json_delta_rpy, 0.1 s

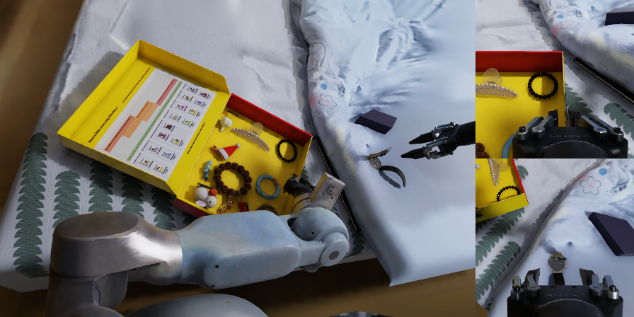R 425 -521 198, 21 17 -96, 62 -78 0, 62. L 411 -260 58, 63 -42 -66, -52 -85 4, 18. Camera 156 204 718, 39 -39 -84, -17 -92 35

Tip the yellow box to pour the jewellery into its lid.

{"left": {"position": {"x": -0.5, "y": 0.0, "z": 0.2}, "grip": 0.00}}
